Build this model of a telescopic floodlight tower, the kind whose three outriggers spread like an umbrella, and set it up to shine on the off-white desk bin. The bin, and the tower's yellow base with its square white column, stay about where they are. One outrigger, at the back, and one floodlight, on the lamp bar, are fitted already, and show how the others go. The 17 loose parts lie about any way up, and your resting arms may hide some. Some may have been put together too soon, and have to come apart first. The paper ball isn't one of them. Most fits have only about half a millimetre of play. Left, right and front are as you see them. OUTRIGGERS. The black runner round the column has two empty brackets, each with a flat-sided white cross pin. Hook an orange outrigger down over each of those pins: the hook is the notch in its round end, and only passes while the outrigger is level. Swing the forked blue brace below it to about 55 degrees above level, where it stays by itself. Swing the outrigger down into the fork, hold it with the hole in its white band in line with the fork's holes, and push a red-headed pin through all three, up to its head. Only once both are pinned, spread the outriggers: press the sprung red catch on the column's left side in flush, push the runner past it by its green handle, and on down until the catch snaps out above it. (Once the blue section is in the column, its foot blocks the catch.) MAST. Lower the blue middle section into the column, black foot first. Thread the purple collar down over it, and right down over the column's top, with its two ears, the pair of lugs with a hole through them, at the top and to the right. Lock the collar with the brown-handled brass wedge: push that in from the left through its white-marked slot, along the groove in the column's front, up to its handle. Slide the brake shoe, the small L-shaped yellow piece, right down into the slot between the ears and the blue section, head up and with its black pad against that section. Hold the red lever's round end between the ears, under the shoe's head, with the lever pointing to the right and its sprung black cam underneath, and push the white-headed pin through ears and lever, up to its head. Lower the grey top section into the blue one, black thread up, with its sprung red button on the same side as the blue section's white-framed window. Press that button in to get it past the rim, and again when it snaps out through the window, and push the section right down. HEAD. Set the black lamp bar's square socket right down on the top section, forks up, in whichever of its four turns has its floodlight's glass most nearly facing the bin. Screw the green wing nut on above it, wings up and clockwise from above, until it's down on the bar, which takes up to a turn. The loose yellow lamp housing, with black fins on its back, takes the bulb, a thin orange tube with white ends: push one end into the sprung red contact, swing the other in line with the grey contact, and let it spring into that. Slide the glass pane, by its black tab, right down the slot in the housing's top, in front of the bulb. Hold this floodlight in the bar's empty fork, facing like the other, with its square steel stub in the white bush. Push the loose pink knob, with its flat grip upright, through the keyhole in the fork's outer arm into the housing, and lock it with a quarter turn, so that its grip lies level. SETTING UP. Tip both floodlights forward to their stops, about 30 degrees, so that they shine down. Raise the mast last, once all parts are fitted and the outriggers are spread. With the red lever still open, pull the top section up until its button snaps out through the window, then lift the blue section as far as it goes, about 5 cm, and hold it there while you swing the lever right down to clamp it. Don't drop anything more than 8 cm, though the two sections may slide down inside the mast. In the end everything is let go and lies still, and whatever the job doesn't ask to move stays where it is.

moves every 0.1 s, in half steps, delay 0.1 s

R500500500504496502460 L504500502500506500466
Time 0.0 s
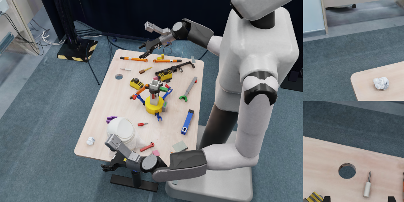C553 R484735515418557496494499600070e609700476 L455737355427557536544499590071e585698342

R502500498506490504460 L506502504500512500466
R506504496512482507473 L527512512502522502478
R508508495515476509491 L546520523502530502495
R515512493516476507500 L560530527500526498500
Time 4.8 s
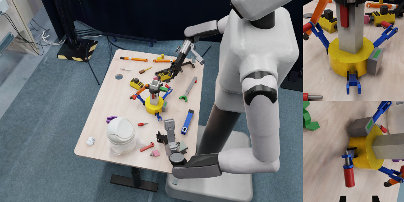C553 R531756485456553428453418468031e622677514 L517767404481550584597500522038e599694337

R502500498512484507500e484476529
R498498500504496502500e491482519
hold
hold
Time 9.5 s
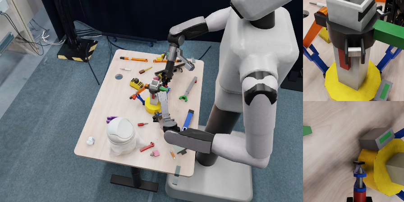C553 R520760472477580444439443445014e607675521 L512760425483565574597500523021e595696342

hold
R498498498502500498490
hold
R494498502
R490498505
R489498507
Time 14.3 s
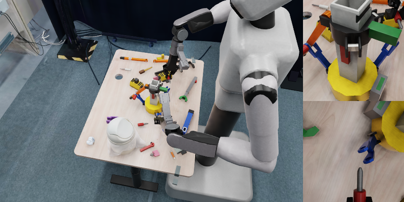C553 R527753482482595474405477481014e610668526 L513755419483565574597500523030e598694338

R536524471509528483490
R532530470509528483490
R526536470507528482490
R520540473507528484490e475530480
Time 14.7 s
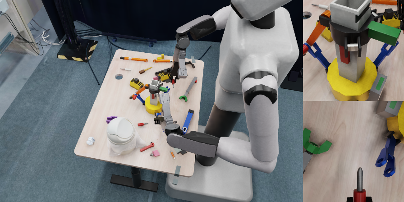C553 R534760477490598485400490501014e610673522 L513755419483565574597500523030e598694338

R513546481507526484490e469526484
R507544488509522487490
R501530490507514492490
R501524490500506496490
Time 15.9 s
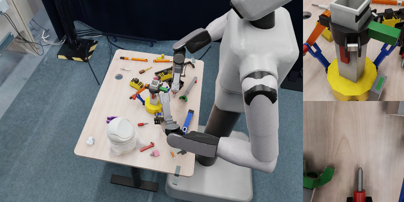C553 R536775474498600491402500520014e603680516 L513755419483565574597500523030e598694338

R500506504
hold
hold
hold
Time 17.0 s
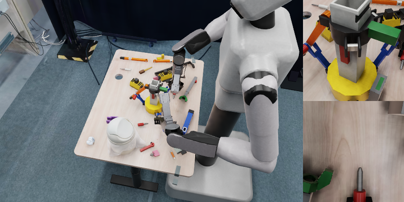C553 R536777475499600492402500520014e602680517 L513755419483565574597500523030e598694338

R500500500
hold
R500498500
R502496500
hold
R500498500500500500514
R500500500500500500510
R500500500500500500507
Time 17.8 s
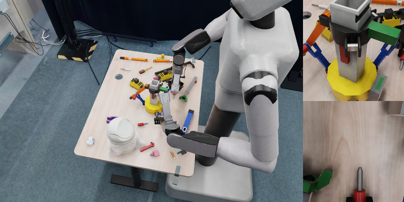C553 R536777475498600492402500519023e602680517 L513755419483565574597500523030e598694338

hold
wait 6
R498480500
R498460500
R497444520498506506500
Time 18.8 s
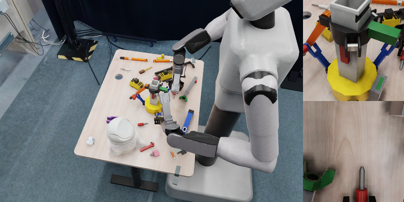C553 R537773474499600492402501519023e603678518 L513755419483565574597500523030e598694338

R497440538497512508500
R503462536500508504500
R503472542500512506506
R500470556495518510506
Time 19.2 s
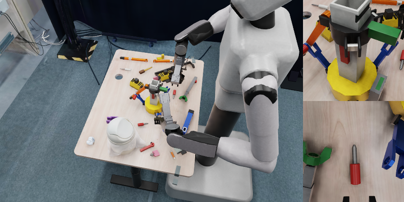C553 R536764481494599489404497527025e608671523 L513755419483565574597500523030e598694338

R501468572497520512500
R499474572497522512500
R497480570495524512500
R495484564497520510500
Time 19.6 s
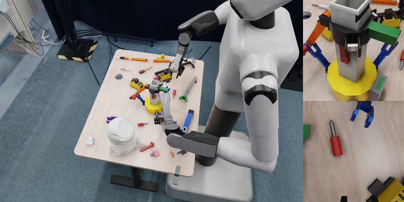C553 R534758494482598487410489543028e616663527 L513755419483565574597500523030e598694338

R491490566497522510500e521468510
R481494569495526512500
R485498561497520510500
R480502557497522510500
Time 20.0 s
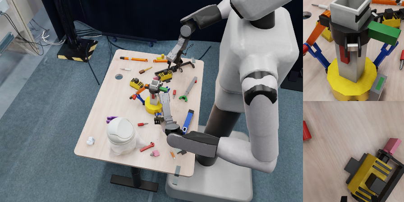C553 R531756507473595488419484556028e620659528 L513755419483565574597500523030e598694338

R471504560495526512500
R474504548495520510500
R473508546495522512500
R460512551493528516500
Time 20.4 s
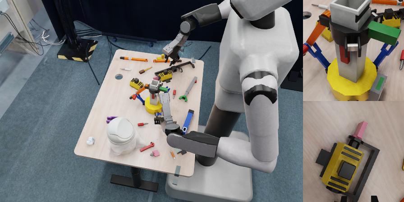C553 R526758517464593490430480569028e622661526 L513755419483565574597500523030e598694338

R469510542495522512500
R465510540495522512500
R454514547493526516500
R465512536495520512500
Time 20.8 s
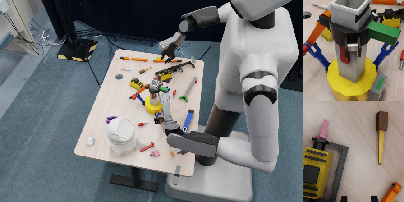C553 R518761526454588493445477581028e622668522 L513755419483565574597500523030e598694338

R461514533495522512500
R451520540493530516500
R466514526495520510500
R466514520495520512500
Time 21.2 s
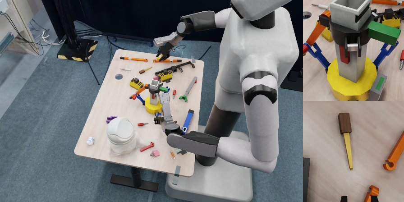C553 R511764533446584498460477589028e619675517 L513755419483565574597500523030e598694338

R460518527495526516500
R473518518493520510500
R475512516493518510500
R472510520495520512500
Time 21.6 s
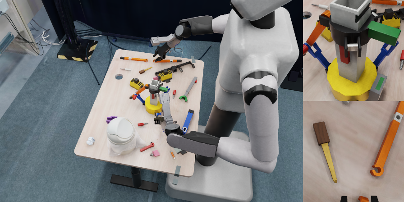C553 R506767537440580504476477594028e616681512 L513755419483565574597500523030e598694338

R475512516495520512500
R483506509497512508500
R485506507495512508500
R485506509495516510500
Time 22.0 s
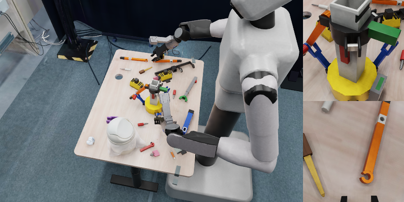C553 R502769539436577508486478597028e614685509 L513755419483565574597500523030e598694338

R485506509495516508500
R487506507495516508500
R489502507498512506500
R492504503495518510500
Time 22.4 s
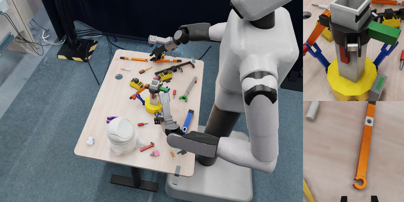C553 R500771541434574513498480598028e613688504 L513755419483565574597500523030e598694338

R487504507493528516500
R494506500495520512500
R500504498498506504500
hold
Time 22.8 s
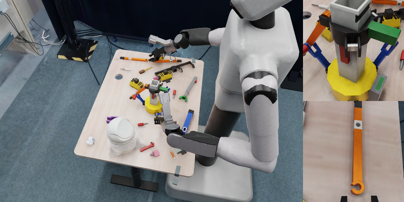C553 R499771542431569520512483598028e611691500 L513755419483565574597500523030e598694338

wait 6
R478502502
R458502503
R448502500498500500500
R454506499
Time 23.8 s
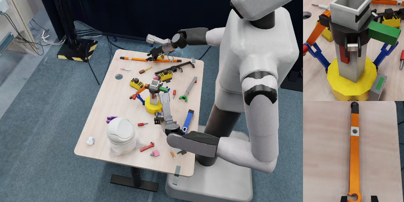C553 R493771543431569520512484598028e607692500 L513755419483565574597500523030e598694338

R466508499
R474510498
R478512498
R482510497
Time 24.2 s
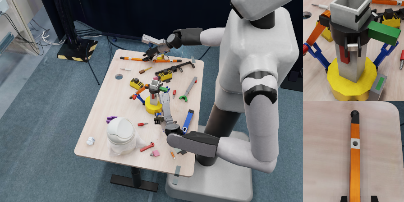C553 R488773544431569520513484598028e600692500 L513755419483565574597500523030e598694338

R486510497
R486512497
R488512497
R490508495
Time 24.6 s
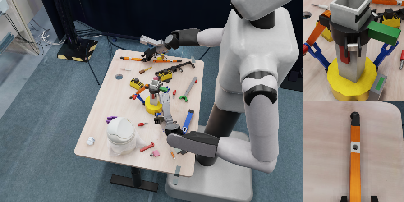C553 R485775545431569520513484598029e596692500 L513755419483565574597500523030e598694338

R494508496498500500486
R496508494498500500486
R496504494500500500482
R498502496500498500489
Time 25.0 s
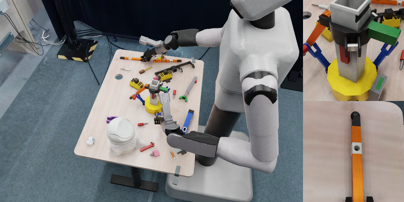C553 R485776545431569520513485598015e595692500 L513755419483565574597500523030e598694338

R498502496500498500492
R498502496500498500492
R498502496500500500492
R500502496
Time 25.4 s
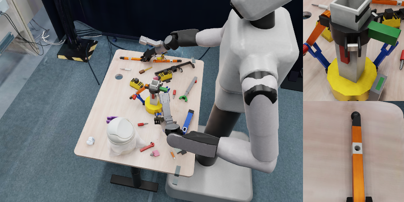C553 R484776545430569519513485598015e595692500 L513755419483565574597500523030e598694337

R500502496
R500502496
R500502496
R500502496
R500502496
R500502496
R500502496
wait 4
R500482498 L490488477498504500500
R502464496500498498490 L479476454498508502500
R498456504508494505490 L462468439496508504500
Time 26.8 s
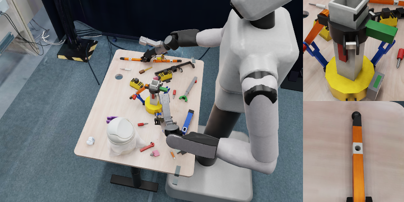C553 R485774542432571518511486598015e597692500 L512753414485565574598500520030e597694335

R495458510513490509490 L464468439496506504500
R500470506511488509490 L466468445
R500474502513486509490 L468470443498504502500e470482450
R502478496517484511490 L466468441e462478441
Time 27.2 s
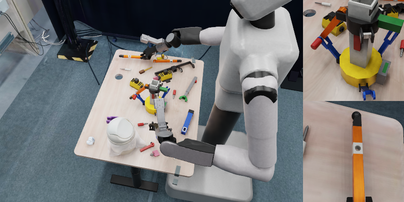C553 R485768542426565518504478598015e602691502 L507746404488566574599500516030e592692327

R502480494517484511490 L466474439496504504500
R505478490517484509490 L470474442
R501468486517482511490 L468470440498504502500
R501468484515482511490 L468472442e462464443
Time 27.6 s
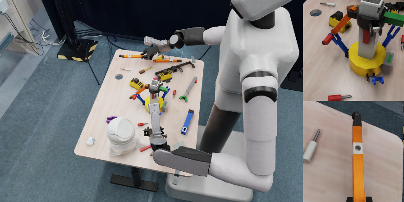C553 R485764539419557515494467594015e606690503 L502740392490567574599501513030e586687318

R503468482515484511490 L466472441498502502500e461456435
R504462478517482511490 L471476436494506502500
R504462476515482511490 L472476444496504502500
R504458472517484511490 L466472443498502502500e467458457
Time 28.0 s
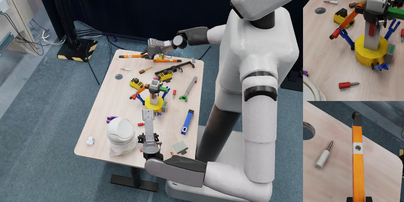C553 R486758534414549510486457589015e612688505 L496735380491568573599502510030e580680308

R504456466517482511490 L468470440498504502500e464448449
R505458464515482511490 L469476438494504504500
R507454464517484511490 L472476442496506502500
R505450456517482511490 L468470440496508502500e460452467
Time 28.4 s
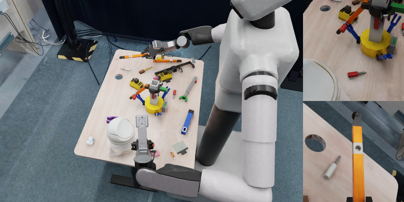C553 R487751527410543506480446582015e617686506 L492730371493569572600503507030e575673302

R503452456515482511490 L466470441496506502500e458444465
R505452456515482511490 L481486464494504502500
R506450450515482511490 L493498489
R506452450515482511490e522488502 Le489472485
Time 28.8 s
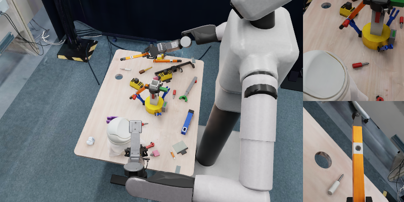C553 R489741516406535498474435571015e622682508 L487725362495570571600504503030e569665297

R504452448515482511490e520490499 Le487462481
R504448450515484513490 L500504494
R502446446515482513490
R504450444515482511490
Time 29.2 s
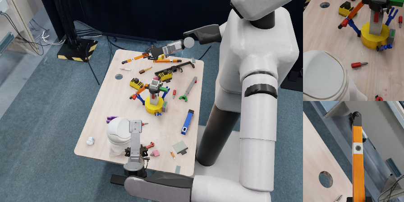C553 R490732505405529490471426560015e626680509 L487725362496570571600503503030e567660295

R504452440515482511490 Le489472487
R505454438513482511490 Le487466485
R501470464508490507490 L500502494
R501472462510490507490
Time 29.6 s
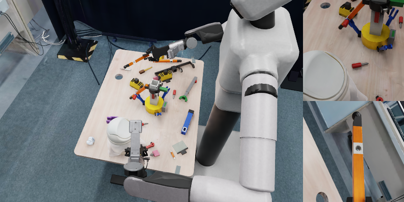C553 R491725494405524482470419550015e628678510 L487725362496570571600503503030e566657293

R502466448513486511490
R501458434513484511490
R501472460508490507490 Le492482493
R499474460510488507490 Le490478493
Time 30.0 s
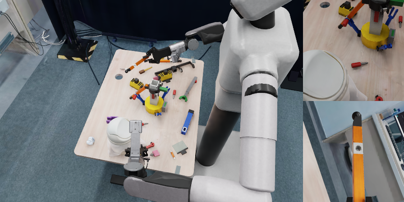C553 R491720484405521476470414542015e628677511 L487725362495570571600503503030e566656293

R500472446513486509490 L500502496
R499462432513484511490
R499472458507490509490
R497476460507490509490
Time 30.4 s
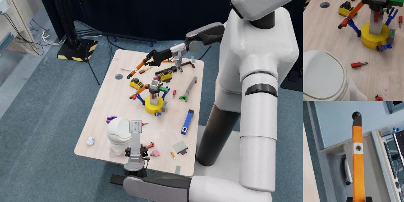C553 R492715473407519469471410531015e628677511 L487725362495570571600503503030e565654292

R498476444513486511490
R497470430513484511490 Le492486495
R497478458508490507490 Le492484495
R495480456507490509490
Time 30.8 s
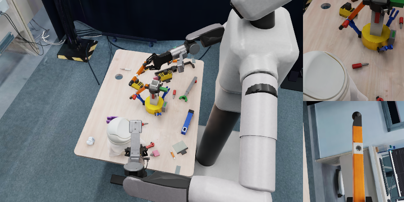C553 R492712462409517462474406522015e626679511 L487725362495570571600504503030e564653292

R496482442513486511490e487518487
R495478427513484511490
R495482456506490506490
R495486456506490506490
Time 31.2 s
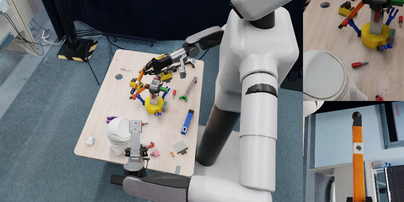C553 R492710451412515455477403512015e623682509 L487725362495570571600504503030e564652292

R494490439511486509490
R493490425513484511490
R493490457507490509490 Le494488498
R493496459508492507490 Le494486498
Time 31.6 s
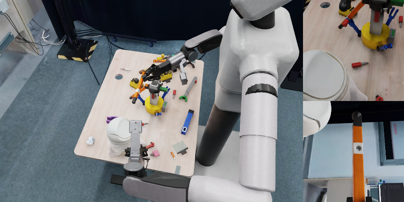C553 R492709439415514449482402503015e619685507 L487725362495570571600504503030e564652292

R492502443511488509490
R491502427511484511490
R493500457508490507490
R491504457508492507490
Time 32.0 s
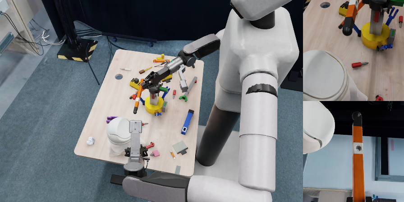C553 R491710427419514443487401495015e614689503 L487725362495570571600504503030e563650291

R490512443511488509490
R489516429511486509490
R491506459508490505490
R491510459508490505490
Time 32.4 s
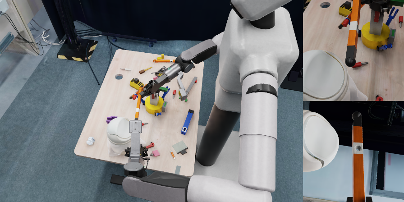C553 R490713416423515438492401487015e608692499 L487725362495570571600504503030e563650291

R488520447509488509490
R491524437509488509490
R491512461508492507490
R490510469506494504490
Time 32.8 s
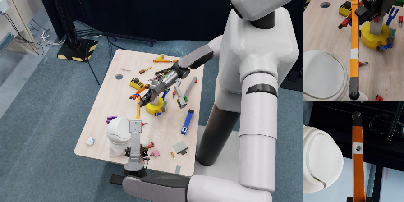C553 R489718406427515433498402480015e602694496 L487725362495570571600504503030e563650291

R490514471506494504490 Le494490498
R494514471504494504490 Le494488498
R493510479504494504490
R493508483504496502490
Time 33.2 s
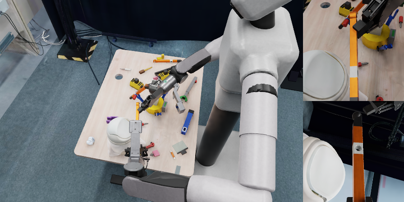C553 R488721401429516431501403476015e599696493 L487725362495570571600504503030e562649291

R493506485504496502490
R495506488
R495506490502498502490
R495504490502496502490
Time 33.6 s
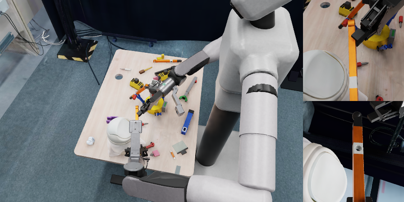C553 R487722397430517430502403475015e597696491 L487725362495570571600504503030e562649291

R495504490
R494502496
hold
R496498504
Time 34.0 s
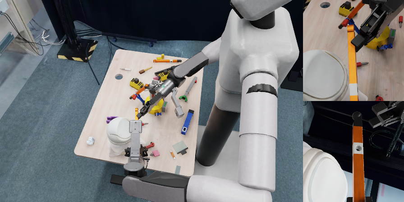C553 R487723396431517429503403474015e596697490 L487725362495570571600504503030e562649291

R498498504
R498498504
R498498502
R498500502
R498500504
R498500504
R498498504
R498498504
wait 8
L498496522
L497494542
L501490564
L501488572502500498500
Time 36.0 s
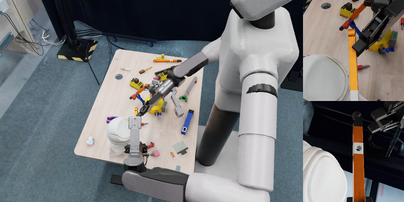C553 R486723396431517429503403474014e595697490 L486725368495571570600503504030e561652292

L500486576
L501488572
L502490548
L501494540502500500500
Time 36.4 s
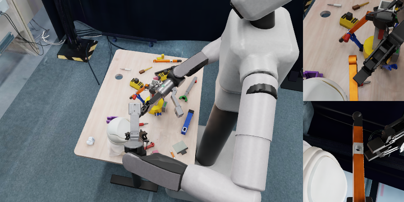C553 R486723396431517429503403474014e595697490 L486723381495570571600502504030e559657295

L499500538
L503498540
L502498522
L501502518
